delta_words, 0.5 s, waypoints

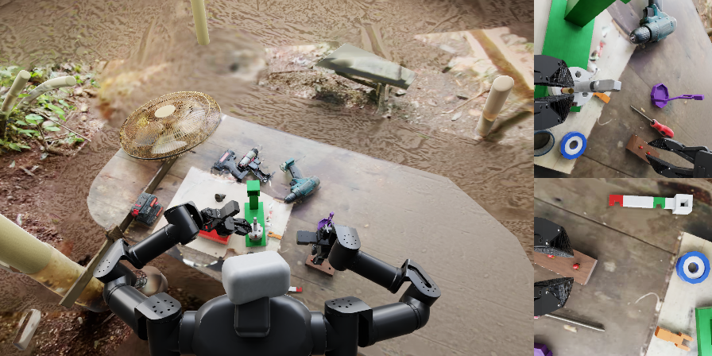R 224 1301 462, -17 99 0, -1 0 100, 25. L -49 1236 561, 69 70 17, 24 1 -97, 7. Camera 1357, 2 83 55, 100 -2 0

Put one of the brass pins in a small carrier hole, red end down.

R right 0 close 1 L left 1 down 13 tipaway 0 close 7
